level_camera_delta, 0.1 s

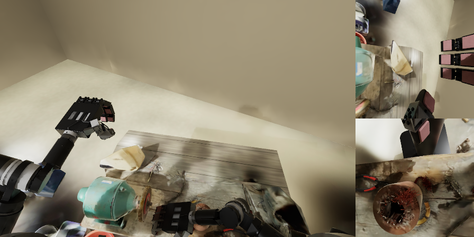R 24 907 155, -35 62 -70, -19 68 71, 117, tips -37 84 168, 69 209 226, 68 233 198, 68 255 167. L -296 545 493, 84 33 43, 51 -25 -82, 65, tips -26 -97 159, -18 -165 176, -26 -185 150, -24 -204 122. Base. Camera 985, 0 71 71, 100 0 0

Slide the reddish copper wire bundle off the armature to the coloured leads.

R500500502500501500500t500500500i500500500m500500500r500500500 L500500500500500500499t500500500i500500500m500500500r500500500 B500500500
